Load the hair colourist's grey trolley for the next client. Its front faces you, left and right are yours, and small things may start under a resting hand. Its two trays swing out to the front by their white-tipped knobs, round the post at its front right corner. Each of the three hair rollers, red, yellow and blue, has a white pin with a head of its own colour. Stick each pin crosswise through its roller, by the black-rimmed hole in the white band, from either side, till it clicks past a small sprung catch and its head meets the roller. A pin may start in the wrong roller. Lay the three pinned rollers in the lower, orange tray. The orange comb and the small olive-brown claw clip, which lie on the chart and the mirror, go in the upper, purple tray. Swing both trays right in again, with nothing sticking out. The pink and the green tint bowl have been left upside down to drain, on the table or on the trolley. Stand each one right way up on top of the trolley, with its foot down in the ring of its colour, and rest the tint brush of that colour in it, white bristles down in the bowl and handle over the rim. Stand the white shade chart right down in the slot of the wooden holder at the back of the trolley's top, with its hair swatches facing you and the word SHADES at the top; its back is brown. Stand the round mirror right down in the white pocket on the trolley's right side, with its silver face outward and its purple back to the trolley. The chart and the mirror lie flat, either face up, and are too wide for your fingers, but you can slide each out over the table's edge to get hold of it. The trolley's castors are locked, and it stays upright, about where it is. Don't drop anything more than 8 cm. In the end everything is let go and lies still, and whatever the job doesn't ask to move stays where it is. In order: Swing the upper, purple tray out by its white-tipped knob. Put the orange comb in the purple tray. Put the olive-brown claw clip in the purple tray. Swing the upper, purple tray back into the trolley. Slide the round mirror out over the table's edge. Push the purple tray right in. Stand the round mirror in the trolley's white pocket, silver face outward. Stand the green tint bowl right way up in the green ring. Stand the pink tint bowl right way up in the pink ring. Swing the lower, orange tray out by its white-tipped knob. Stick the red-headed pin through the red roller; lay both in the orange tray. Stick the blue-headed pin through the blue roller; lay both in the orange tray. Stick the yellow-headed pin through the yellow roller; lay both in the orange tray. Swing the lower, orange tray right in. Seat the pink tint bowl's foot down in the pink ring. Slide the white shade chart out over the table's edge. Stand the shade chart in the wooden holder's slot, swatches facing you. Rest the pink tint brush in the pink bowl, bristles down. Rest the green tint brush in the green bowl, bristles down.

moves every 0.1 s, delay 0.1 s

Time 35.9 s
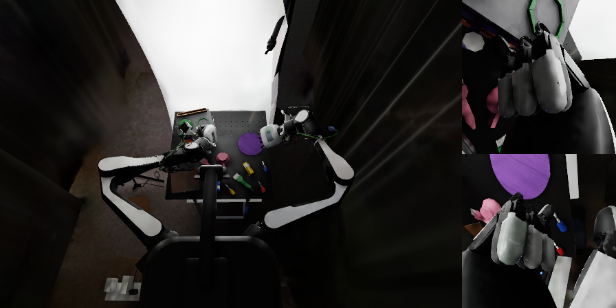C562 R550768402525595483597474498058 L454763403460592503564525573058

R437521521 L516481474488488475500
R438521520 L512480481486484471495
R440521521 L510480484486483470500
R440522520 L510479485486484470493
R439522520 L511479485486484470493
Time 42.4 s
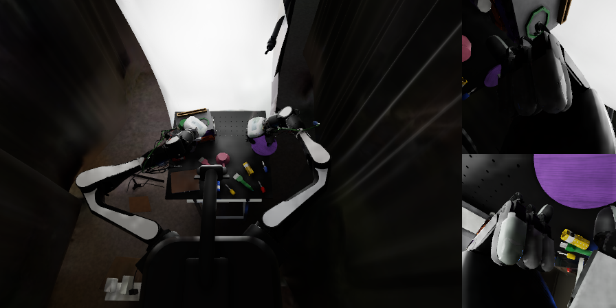C562 R540777406497585447589478459059 L457754394513599491542503591048

R519492493480536511500 L504529510518517527513
R516493494481535511500 L503531511519518525510
R515495494481534510500 L503532511520519524507
R514496495480534509494 L502521506512512515506
R512497496480534509494 L501510501503504505505
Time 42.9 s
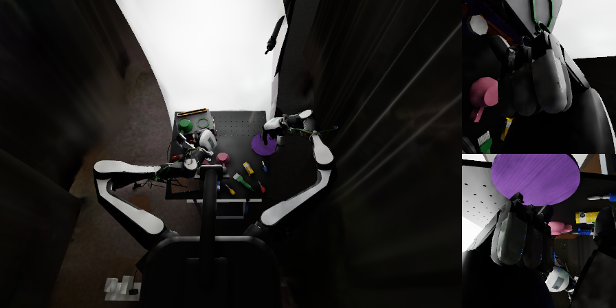C562 R551775401449557436554463424058 L458768397474594520565502576057

R511499497480534510493 L502500502
R510500497480534510495 L500498503
R509502498479534509494 L499499502
R507503499479534509495 L499499502
R505505500480534510494
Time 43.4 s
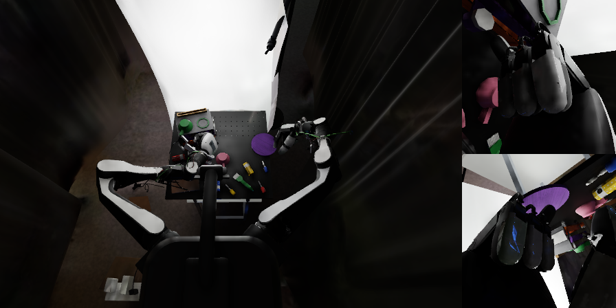C562 R559776398411527464511435425050 L459768398475594521566501576058

R503506499480533511495
R501507500480533511495
R499508501481533512500
R496510502481534513500
R494511502480534514500
